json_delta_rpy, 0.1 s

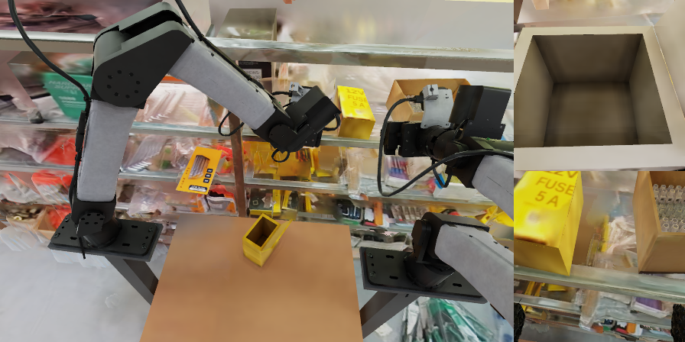R 265 -294 431, 83 15 -54, 17 -99 0, 94. L 330 -63 374, 85 -8 -53, -11 -99 -3, 77. Camera -245 -33 851, 65 8 -76, 13 -99 0

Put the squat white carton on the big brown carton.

{"left": {"position": {"x": 0.1, "y": -0.3, "z": -0.4}, "grip": 0.75}}
